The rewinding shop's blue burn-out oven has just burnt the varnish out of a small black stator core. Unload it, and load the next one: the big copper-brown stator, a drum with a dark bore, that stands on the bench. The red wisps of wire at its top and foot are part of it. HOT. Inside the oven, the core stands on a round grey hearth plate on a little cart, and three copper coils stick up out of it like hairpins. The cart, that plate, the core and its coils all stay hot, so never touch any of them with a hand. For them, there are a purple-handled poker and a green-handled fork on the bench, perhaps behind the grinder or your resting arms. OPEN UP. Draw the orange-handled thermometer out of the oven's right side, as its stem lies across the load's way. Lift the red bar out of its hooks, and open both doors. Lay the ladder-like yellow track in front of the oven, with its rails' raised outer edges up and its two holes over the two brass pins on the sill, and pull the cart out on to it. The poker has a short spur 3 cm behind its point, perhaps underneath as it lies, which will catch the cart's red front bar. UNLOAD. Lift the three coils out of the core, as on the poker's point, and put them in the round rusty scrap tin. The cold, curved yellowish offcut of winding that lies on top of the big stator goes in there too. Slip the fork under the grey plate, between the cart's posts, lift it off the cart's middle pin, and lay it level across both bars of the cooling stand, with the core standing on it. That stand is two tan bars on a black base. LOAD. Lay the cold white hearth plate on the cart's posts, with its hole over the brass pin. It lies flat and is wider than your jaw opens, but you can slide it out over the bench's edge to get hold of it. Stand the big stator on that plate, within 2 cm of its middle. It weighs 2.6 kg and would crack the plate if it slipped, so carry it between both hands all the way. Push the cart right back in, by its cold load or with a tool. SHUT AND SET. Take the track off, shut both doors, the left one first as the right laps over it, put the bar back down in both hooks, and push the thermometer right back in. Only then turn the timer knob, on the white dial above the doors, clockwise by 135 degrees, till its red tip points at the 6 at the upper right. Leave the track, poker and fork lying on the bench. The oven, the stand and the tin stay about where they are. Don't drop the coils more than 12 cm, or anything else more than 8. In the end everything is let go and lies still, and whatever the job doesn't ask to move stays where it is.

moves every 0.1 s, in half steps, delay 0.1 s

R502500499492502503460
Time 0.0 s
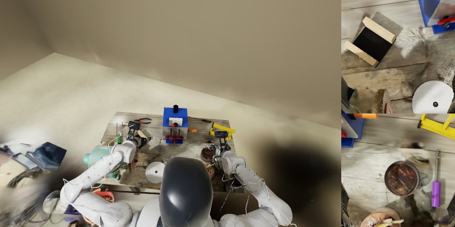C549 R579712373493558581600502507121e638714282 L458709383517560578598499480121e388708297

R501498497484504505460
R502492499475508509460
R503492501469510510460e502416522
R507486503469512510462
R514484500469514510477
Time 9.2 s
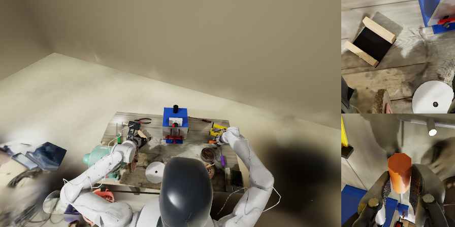C549 R594766406476593530494529405023e620692310 L458709383517560578598499480121e388708297

R507510503
R502512503
R500514500e490484506
R501514502e488480507
R507512500
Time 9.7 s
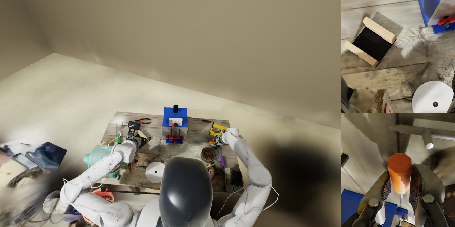C549 R594769406476593529493528404023e618691311 L458709383517560578598499480121e388708297

R504504502501500497518
R501500502501500497518
R501500502502500499515
hold
hold
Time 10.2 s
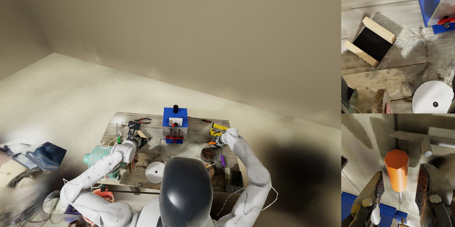C549 R595770407477593529493529404039e618690311 L458709383517560578598499480121e388707297

hold
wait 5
Le491474489
Le482448478
L496498500e481434474
L494498502e485432472
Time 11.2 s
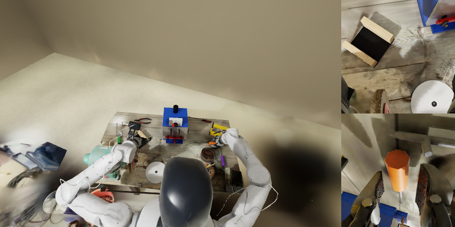C549 R595770407477593530494529405039e618690311 L458709383518560578598498479121e386701295

L494496502e489432471
L494494502e493434474
L494492502e497436476
L494492502e501438476
L494494502e503436475
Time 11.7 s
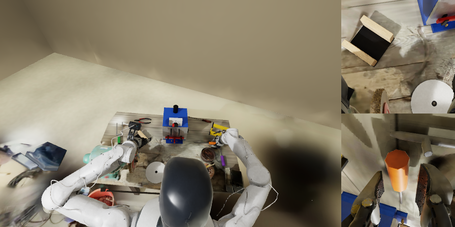C549 R595770407477593530494529405039e618690311 L458710382518560578598498479121e384684288

L495492503e507432474
L494492502e513430473
L492492503e515430472
L494492502e521432473
L494494502e524434475
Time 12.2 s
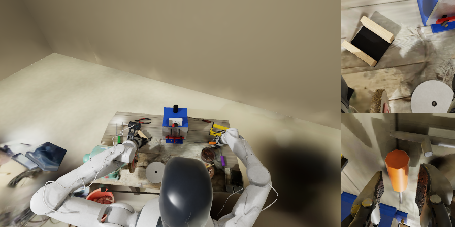C549 R595770407477593530494529405039e618690311 L458709383518560578598498479121e387668282

L494496502e529436475
L494498502e532436475
L494498502e536438478
L496498500e538442478
L496498500
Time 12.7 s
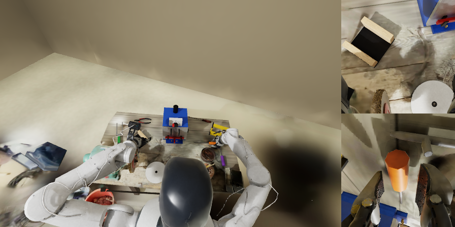C549 R595770407477593530494529405039e618690311 L458709383518560578598498479121e394653277

L496498500
hold
hold
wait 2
R506478494 L519516504498498501460
R510458486 L540530508498496501460
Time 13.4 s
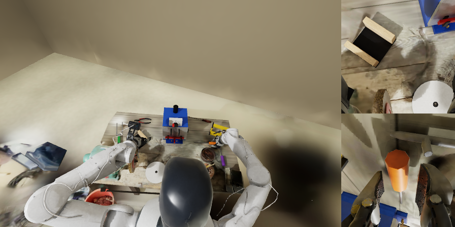C549 R595770406478593530494529404039e618689311 L458709383517560579598499480115e397649277

R511454488 L555542508497496502460
R507462489e502466489 L560546509494498502460
R505466490e499462491 L563548510494498502463
R506476494 L538528507498498501477
R499490498 L539530506497498502492
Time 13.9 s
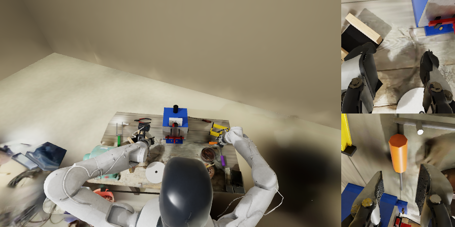C549 R598760404478593530493529405039e620683308 L471718385513562578599499484045e407645291

R496500498 L549536510496496500500e559482552
R496502498e487484506 L561546511496496500500e575482559
R496502498e484480508 L539528509
L539530506497498502500
L550536511
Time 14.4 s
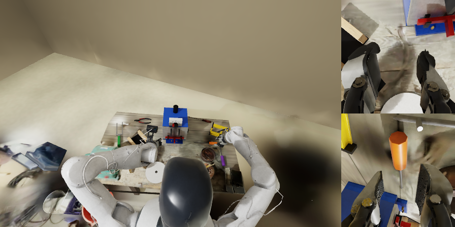C549 R598760403477593530493529405039e618680308 L482726388510564576599499488040e419642302

R496500500 L563544510497498502500e582498548
R496500500e485484507 L539530506e570488524
Re484482508 L539526509499498503500
L546534513497494502500
L563544510496496500500
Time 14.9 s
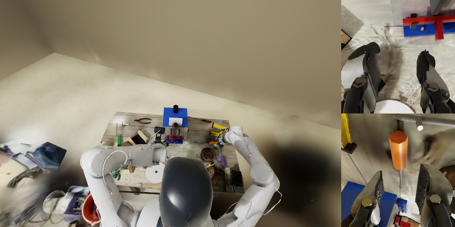C549 R598760403477593530493529405039e616677309 L493734390507565575600499492040e434642311

L540528508e565502516
Re485486507 L539530506497498502500e569498508
Re483484506 L539526513499496503500
L544528510498496501500
L535526506e551512510
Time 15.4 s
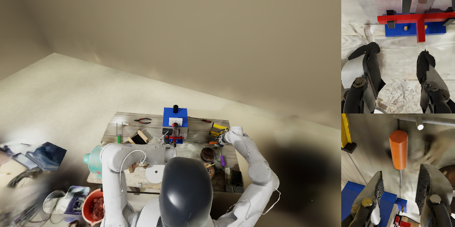C549 R597760403477593530493529405039e615675309 L505742392504567574600500495040e450645317

L527518505e545502500
L518512505498498501500
Re483486506 L516510506
Re479484508 L517512504
R504500500 L513512501e528502496
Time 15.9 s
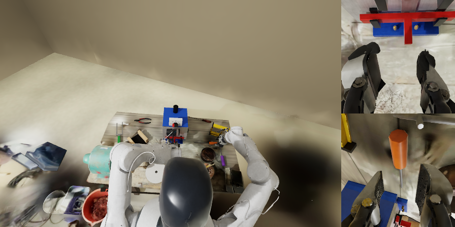C549 R597760403477593530493529405039e613674310 L511746393502568573600500497040e458647319

L511508502e529498493
L509506504
L509506504500498500500
Re484490505 L511508502
Re484490505 L507504500
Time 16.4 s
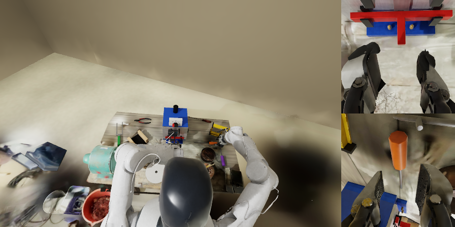C549 R597760403477593530493529405039e612673310 L513748394502569573600500497040e463648319

R504498500 L504502500e511498495
Le510498496
hold
hold
hold
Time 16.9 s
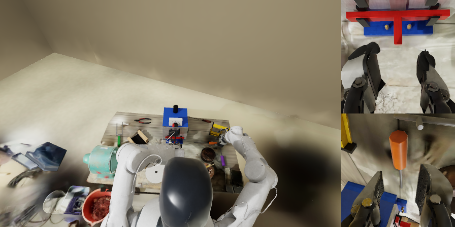C549 R597760403477593530493529405039e610671311 L514749394502569573600500497040e465649319

L497512514
L498522523
L498528523
L500518512
L499514510
L500514512
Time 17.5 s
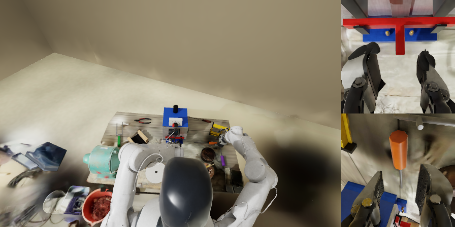C549 R597760403477593530493529405039e610671311 L514753398502568573600500498040e466652321

L500514512
L501512509
L501512509
L501512509
L501512509
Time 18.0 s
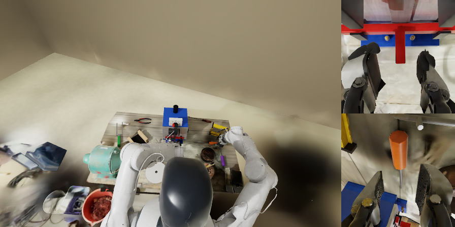C549 R597760403477593530493529405039e610671311 L514755401502568573600500498040e467654322

L500508507
L499506503498500501460
L500502500498500501460
L502502499500500500473
L502502499500500500488
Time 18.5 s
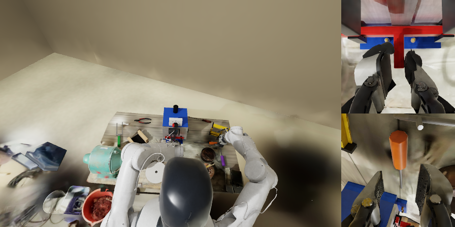C549 R597760403477593530493529405039e610671311 L514756402501569572600500498012e467655323

L502502499500500500488
L500502500500500500488
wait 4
L502480499
L502458499
L500450493
L497454488
L484478463
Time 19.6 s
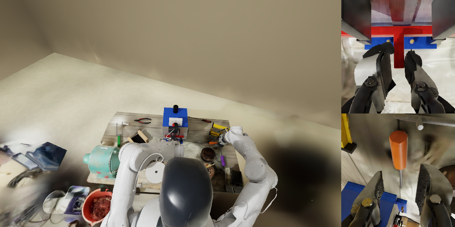C549 R597760403477593530493529405039e610671311 L513750401501569572600500498012e465651320

L472496444
L479506459
L469512477498498501490
L451522482
L434532478500496500490
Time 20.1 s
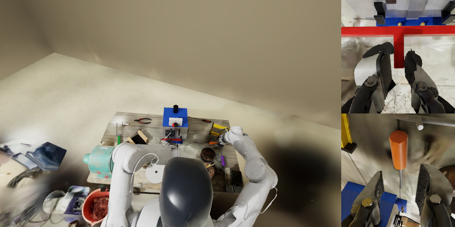C549 R597760403477593530493529405039e610671311 L506750393501569572600500499012e461647318

L455520486
L457522485498496501490
L449526483500496500490
L434536478498494501490
L452526483
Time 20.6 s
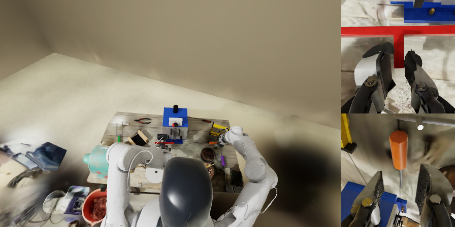C549 R597760403477593530493529405039e610671311 L493756389498569573600500502012e454647319

L454526484500498500490
L450526484502496499490
L445532480
L466520488
L476520492
